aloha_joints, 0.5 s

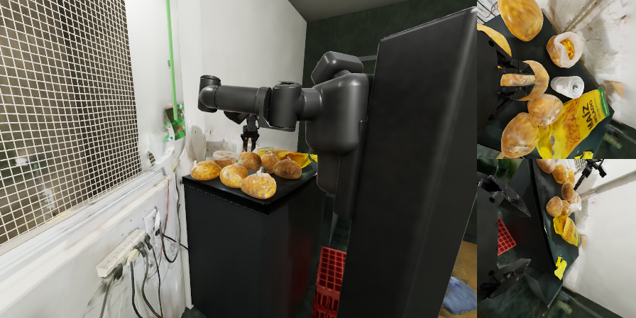R joints 25 -22 -74 -152 -6 72 88, 267 -442 255, 77 29 -57, 36 -93 1, 103. L joints 74 128 76 -102 137 36 50, 554 169 171, 50 -11 -86, -19 -98 2, 23. Camera -599 519 416, 94 -23 -25, -24 -97 0
[1.289, 2.237, 1.326, -1.784, 2.393, 0.633, 0.881, 0.23, 0.436, -0.385, -1.300, -2.658, -0.098, 1.259, 1.540, 1.00]

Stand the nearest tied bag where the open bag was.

[1.386, 2.341, 1.321, -1.490, 2.297, 0.656, 0.768, 0.18, 0.436, -0.385, -1.300, -2.658, -0.098, 1.259, 1.540, 1.00]
